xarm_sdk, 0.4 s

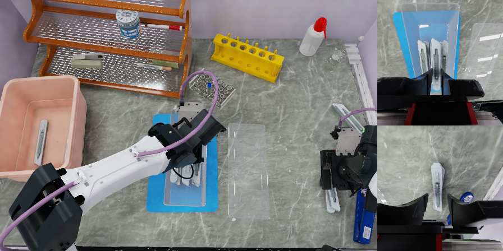R 227 -373 31, 33 1 -95, 4 -100 0, 53. L 292 21 71, 50 -5 -87, -5 -100 3, 22. Camera 14 -5 845, 42 3 -91, 2 -100 -3
right.set_servo_cartesian([227.4, -373.4, 31.2, 179.7, -19.0, 2.1])
right.set_gripper_position(519)
left.set_servo_cartesian([291.6, 20.8, 70.9, 178.1, -30.0, -2.1])
left.set_gripper_position(215)

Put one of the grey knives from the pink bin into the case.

right.set_servo_cartesian([227.4, -373.3, 31.2, 179.8, -19.0, 2.1])
right.set_gripper_position(523)
left.set_servo_cartesian([287.0, 29.1, 61.4, 180.2, -30.1, -1.6])
left.set_gripper_position(4)
